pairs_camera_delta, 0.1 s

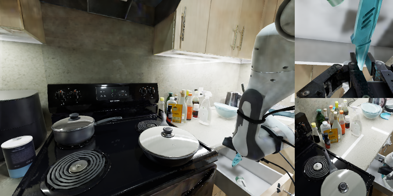R 505 300 644, 30 78 55, -64 -26 72, 21. Camera 365, 2 -98 -20

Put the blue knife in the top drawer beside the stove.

position x=-1 y=+34 z=+34 rotation rx=+2.0 ry=+0.5 rz=-0.1 grip=-21
